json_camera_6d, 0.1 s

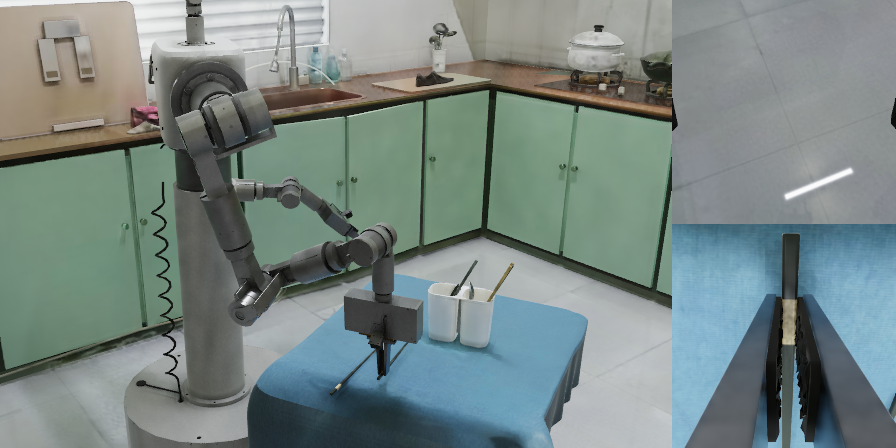R 105 317 1717, 3 92 38, -91 -13 39, 5. L 77 43 2649, 71 54 45, 29 36 -89, 94. Base. Camera 930, 0 -94 -34
{"right": {"position": [0.105, 0.317, 1.717], "rotation": [-0.412, 0.356, -0.839, -0.911, -0.133, 0.391], "gripper": 0.005}, "left": {"position": [0.077, 0.043, 2.649], "rotation": [0.639, -0.762, -0.101, 0.292, 0.362, -0.886], "gripper": 0.094}, "base": [0.000, 0.000, 0.000]}

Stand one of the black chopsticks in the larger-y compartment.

{"right": {"position": [0.122, 0.272, 1.727], "rotation": [-0.350, 0.307, -0.885, -0.936, -0.075, 0.344], "gripper": 0.000}, "left": {"position": [0.077, 0.043, 2.649], "rotation": [0.640, -0.762, -0.101, 0.292, 0.363, -0.885], "gripper": 0.094}, "base": [0.000, 0.000, 0.000]}
